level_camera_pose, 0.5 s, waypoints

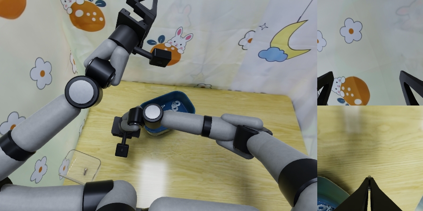R -132 736 330, -18 98 11, -98 -19 9, 3. L -27 283 449, 46 -8 88, -32 91 25, 89. Camera 830, 0 84 54, 100 0 0
R467684332482598511402481509003 L493571362546492588468591525089

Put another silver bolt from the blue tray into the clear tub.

R435687303471595510409469529000
